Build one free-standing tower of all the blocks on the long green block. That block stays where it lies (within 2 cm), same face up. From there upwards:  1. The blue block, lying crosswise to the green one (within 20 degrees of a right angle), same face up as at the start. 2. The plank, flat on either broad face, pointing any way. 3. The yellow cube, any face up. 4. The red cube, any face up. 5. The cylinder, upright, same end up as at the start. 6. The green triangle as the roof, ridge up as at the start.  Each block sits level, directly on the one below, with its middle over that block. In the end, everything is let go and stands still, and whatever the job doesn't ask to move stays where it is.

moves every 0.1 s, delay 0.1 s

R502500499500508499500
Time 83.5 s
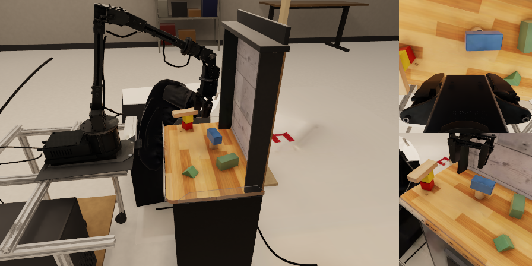C531 R502591427486598488465506593052

R505500499500515497500
R506500498501518497500
R506501498501518497500
R506501497501519497500
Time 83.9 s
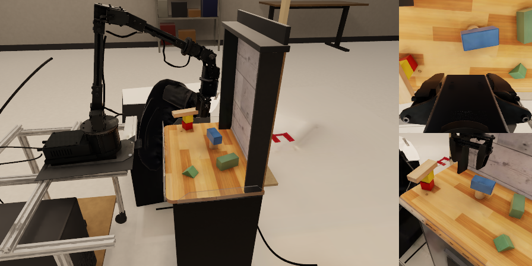C531 R502591427485598489487509599052

R508500497501519496500
R508500497501519496500
R509501497501519496500
R509502497501518495500
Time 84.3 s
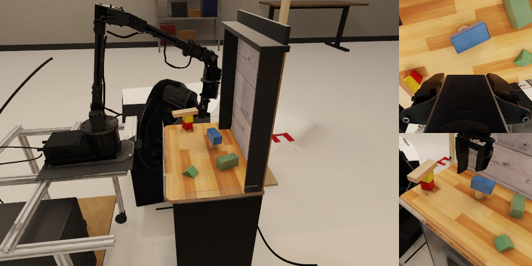C531 R504591426485599492514511598052

R509502498501518495500
R509502498501519496500
R509503497501519496500
R509503496501518495500
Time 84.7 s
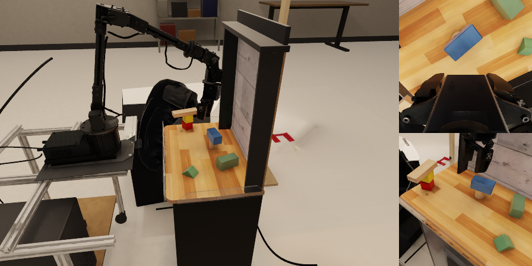C531 R505593425487599494541511591052

R509502497501518495500
R509503497501519496500
R508505496501519496500
R508505496501519496500
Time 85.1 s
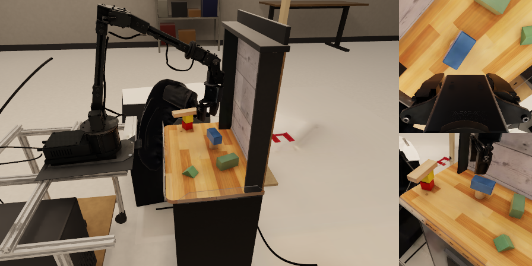C531 R508594424491599496564509577052

R508505496501519496500
R508506496501518496500
R508507495501518496500
R508508495501519496500
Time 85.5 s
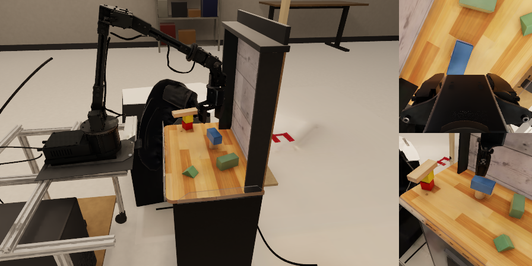C531 R510595423495600497582506557052

R507509495501518496500
R505506497501511498500
R504506498501506498500
R503507497501506498500
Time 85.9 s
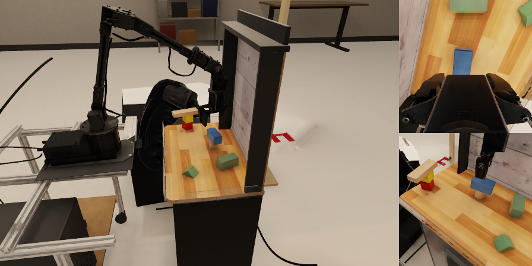C531 R512598422497600498591504542052

R503508497501505498500
R504509497501505498500
R503509498501506499500
R502506498501504499500
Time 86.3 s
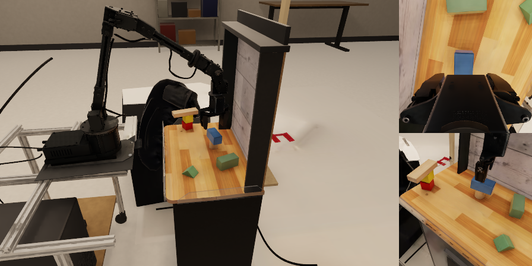C531 R512600422497600498593503536052

R502502498
R502501499
R502501499
R503501499
R502501498
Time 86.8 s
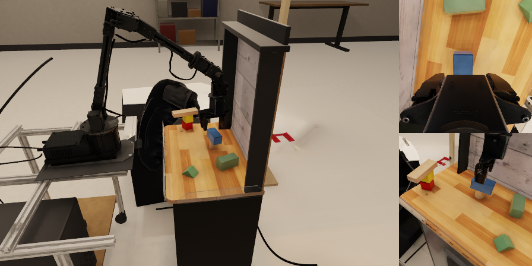C531 R513601421498600499593503536052

R502501499
hold
hold
hold
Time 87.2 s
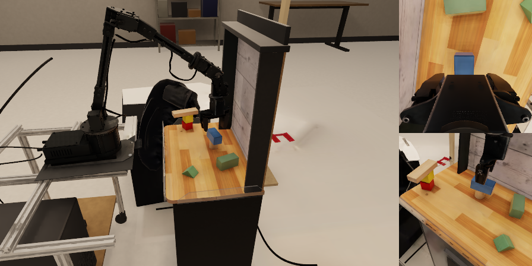C531 R513601421498600499594502535052

R500507500
R501514500
R499518499
R499519500
R500514500
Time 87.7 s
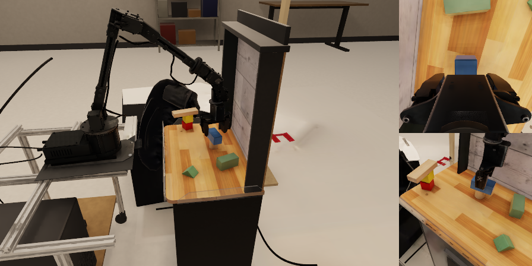C531 R514607421499600499594501535052

R499509500
R500504500500499500466
R499502500500499500466
R500500500500500500479
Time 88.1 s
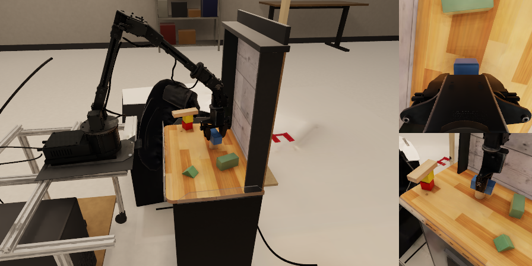C531 R513610421499600499594501535028

R499500500500500500490
R499500500500499500490
R500499500500499499490
R506488496
R512477493
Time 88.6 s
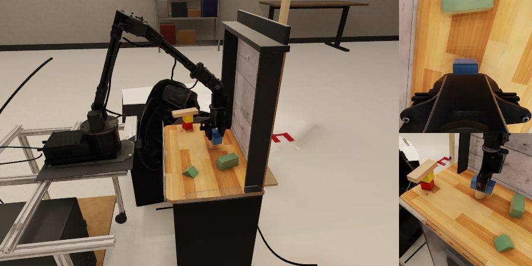C531 R513610421499600499594501535028

R514468480500497500490
R516463468500495499490
R515469463500497499490
R513477463500498499490
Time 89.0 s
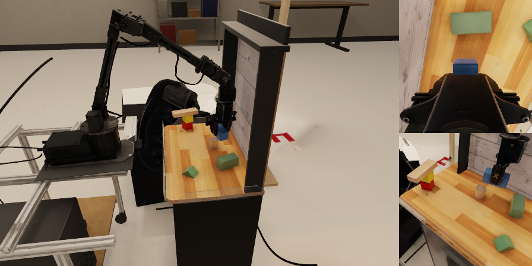C531 R519599411497600500591503540028

R509483471499498499490
R506494474499498499490
R505503475499497500490
R503503483
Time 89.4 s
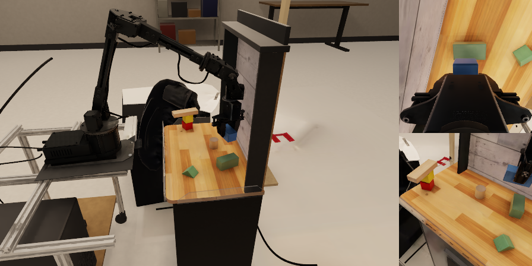C531 R521596401498600501590501544028

R501509490
R501513495
R501514495499498499490
R500512495
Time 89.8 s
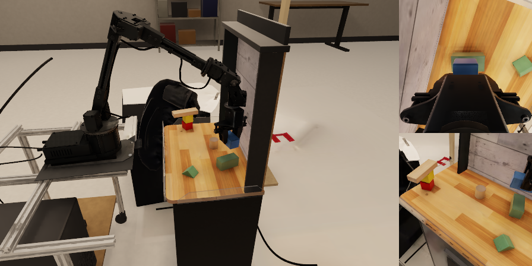C531 R522600399500600500590500544028

R499511496
R499508497
R499507497
R499507498
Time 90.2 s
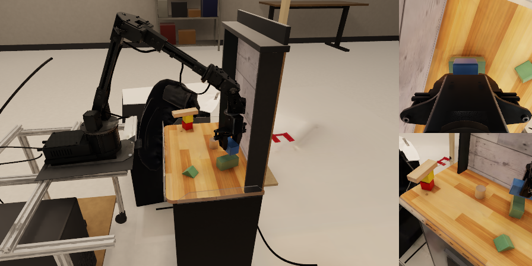C531 R522604398499600500590500544028

R499508498
R499507499
R499504499
hold
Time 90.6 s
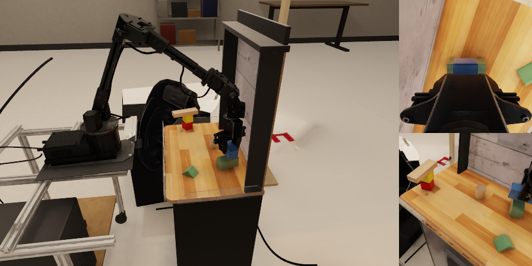C531 R522606398499600500590501544028

hold
hold
R500503497
R500506497
R500507498
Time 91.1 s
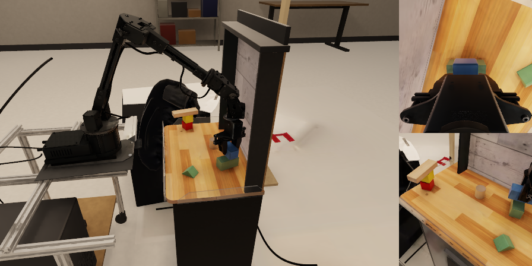C531 R522607397500600500590500544028

R499508498
R500506499
R500504499
R499502498500499501514
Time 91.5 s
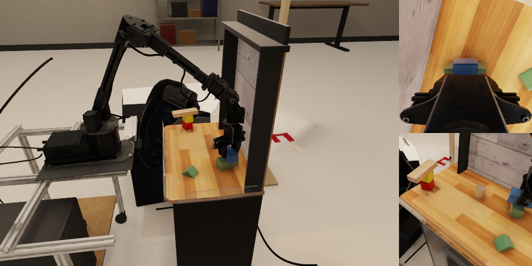C531 R522610397499600500590501544028

R500501499500499500512
R500501499500500500508
hold
hold
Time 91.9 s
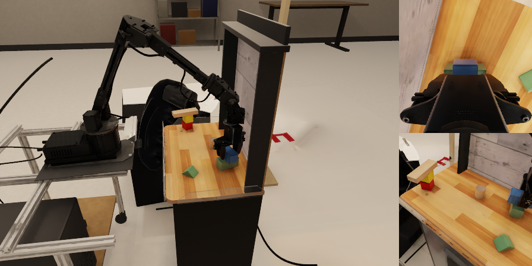C531 R522610397499600500589501545039

hold
R503488500500500500512
R507477500500500500512
R502462507500496500507
R498452512500493499500
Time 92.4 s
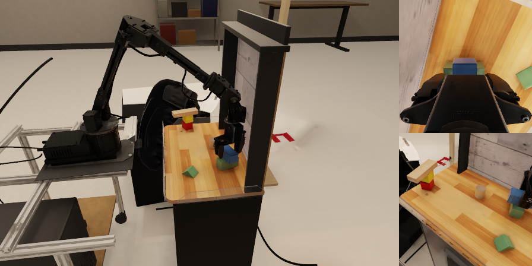C531 R521605397496600501589504546051

R495454523500487498500
R493463532500483498500
R490474538500480499500
R488482538500479499500
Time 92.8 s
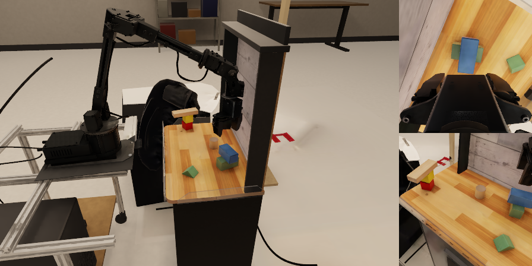C531 R520591405499600500578501563051

R487487537500480499500
R485491535500481500500
R483494534500480501500
R483495534500479501500
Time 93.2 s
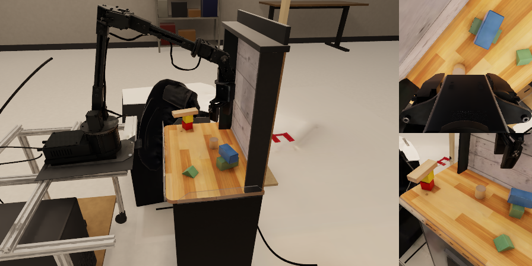C531 R515588418499600499558501581051

R482496533500480500500
R482497532500480500500
R481498531500480500500
R481499531500480499500
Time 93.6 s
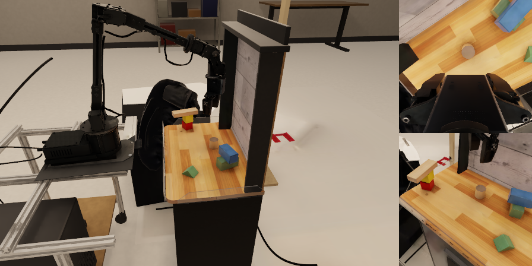C531 R508588429498600498534503594051

R480501529500480499500
R480502529501480499500
R479502529501480499500
R479503528501480500500
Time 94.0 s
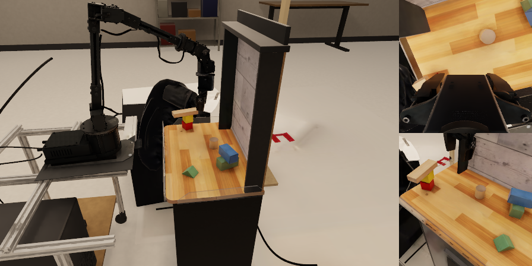C531 R501590438498600497508503600051

R478504527501479500500
R479505525501481499500
R484503517501488499500
R486503514501490500500
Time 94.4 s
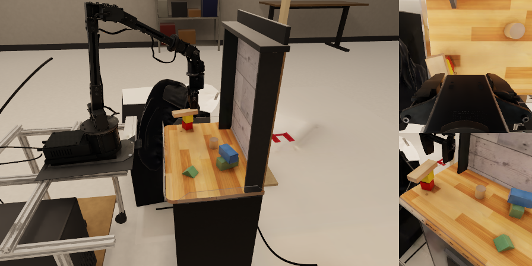C531 R494593446498600497484503599051

R488503514501489500500
R487504514501490500500
R488504512501491500500
R492502508501495500500
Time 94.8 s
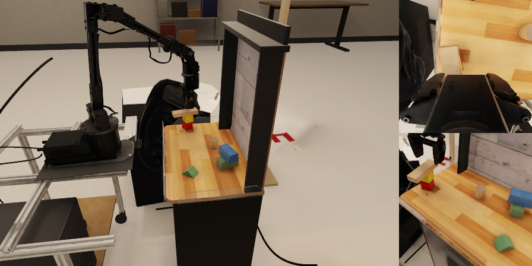C531 R490594450499600497471502596051

R495503507501497499500
R496504507501497499500
R495505507501497500500
R495505507500496500500
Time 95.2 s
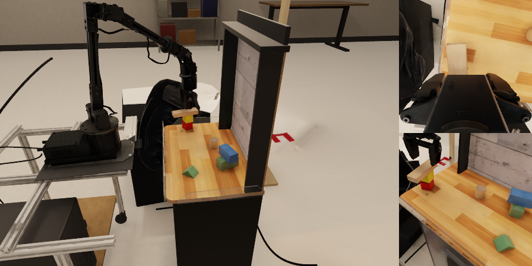C531 R490595452501600499468501595051

R496506506500496501500
R496506505500497501500
R497504504
R497501504
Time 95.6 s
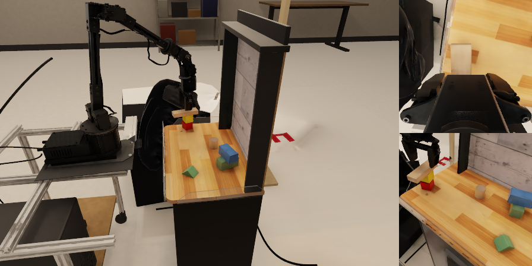C531 R489597453500600498465502594051

R497501503
R498500503
R498500503
R497500503
R498500502
hold
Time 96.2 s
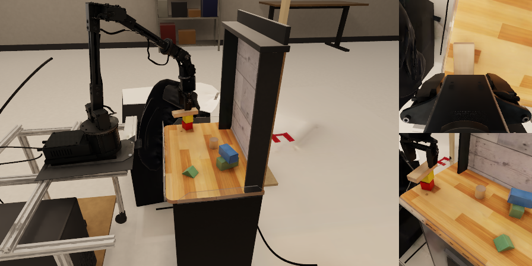C531 R489597453500600498465501594051

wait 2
R500505500
R500511500
R500514499
R500515499
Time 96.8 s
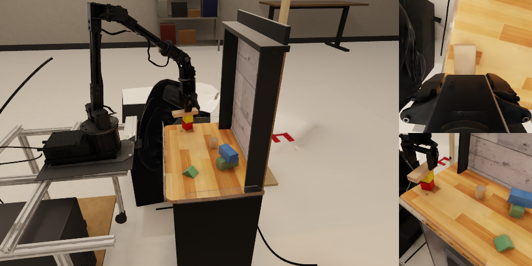C531 R489601454500600499465501594051

R499511499
R499507499
R500503500500500500466
R500501500500499500466
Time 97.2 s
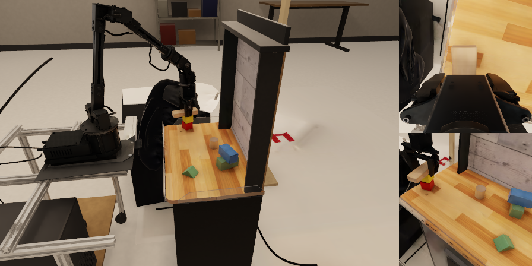C531 R489604453500600499465501594038

R499501500500499500480
R499500500500500500490
R500500500500500500490
R500500500500500500490
R505490499
R511480499
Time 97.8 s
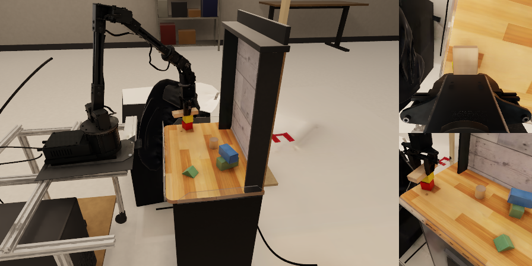C531 R489604454500600499465501593029

R519477490
R526477483
R523481479
R524484476
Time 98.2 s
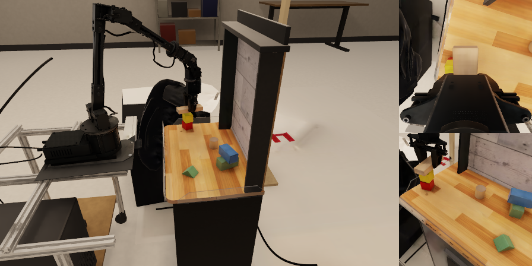C531 R495598449498600498463501593029

R525486473
R526486472
R525488469
R523490467
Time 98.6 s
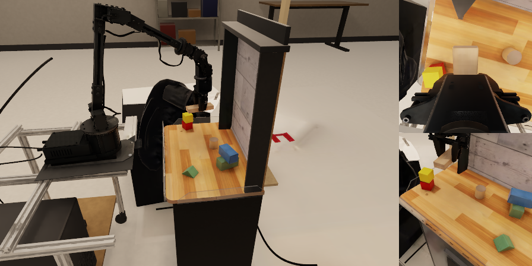C531 R504593441499600500462500593029

R522491466
R520493464
R519495463
R518495463
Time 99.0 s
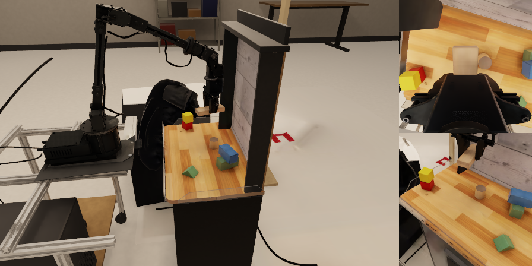C531 R512591429500600501462499593029

R516496462
R514498459
R513498459
R511502460
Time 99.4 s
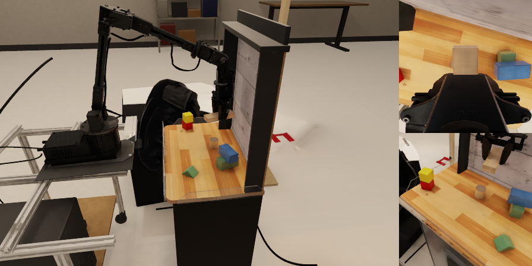C531 R517590416500600501463499593029

R509504460
R508504462
R505502474
R503505480
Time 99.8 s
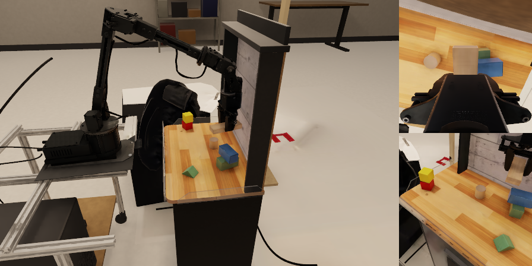C531 R520593404499600501464499593029

R503509483
R502510482
R502509484
R501507487
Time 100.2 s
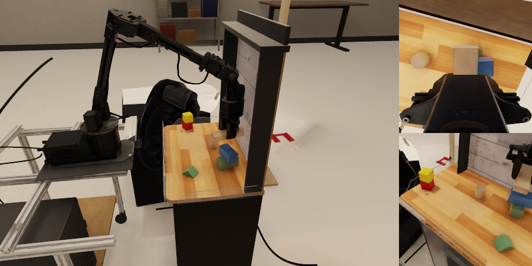C531 R521596400499600501464499593029

R501506491
R501506493
R500506493
R500506493
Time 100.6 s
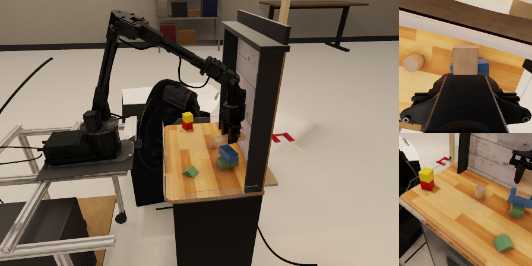C531 R522598399500600501464499593029

R499508494
R499505495
R499502495
R500500495
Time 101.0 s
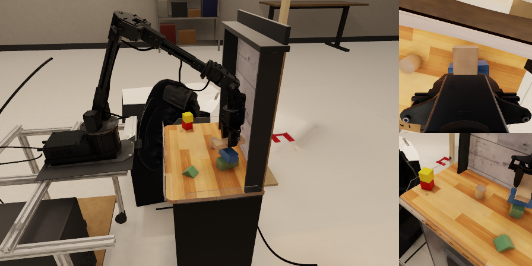C531 R521600399499600501464499593029

R500499495
R499500495
R500500495
R500500496
R500500498
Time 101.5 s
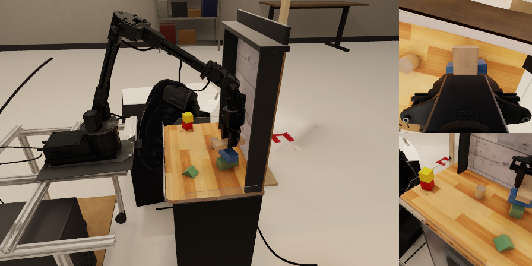C531 R521600398499600500464500593029

hold
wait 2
R500503499
R500506500
R500507500
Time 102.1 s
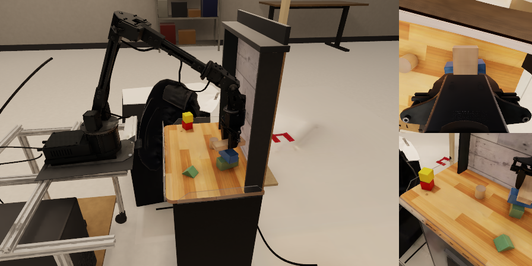C531 R522601397500600500464500593029

R499508500
R499506500
R499505500
R499502500500499500514
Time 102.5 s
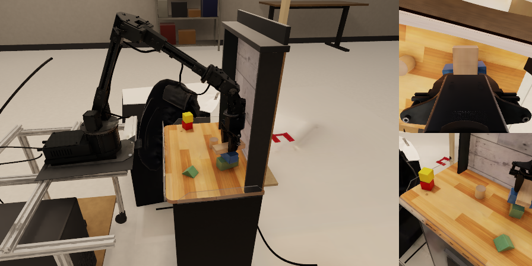C531 R522603397500600500464500593029

R499501500500500500511
R500500501500500500507
R500500500
hold
